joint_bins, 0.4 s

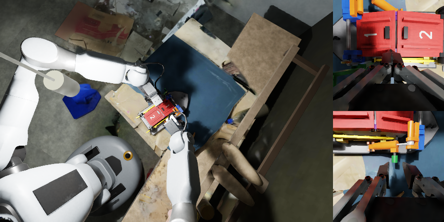R joints 42 74 -111 82 70 -19 -20, 552 -25 102, 20 27 -94, 98 -1 21, 27. L joints -26 -51 86 -79 -44 15 45, 528 124 90, 2 -42 -91, -100 0 -3, 0. Camera 463 -40 1087, 8 11 -99, 81 -59 0

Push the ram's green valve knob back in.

128 128 128 128 128 128 128 68 131 127 129 130 128 126 126 0
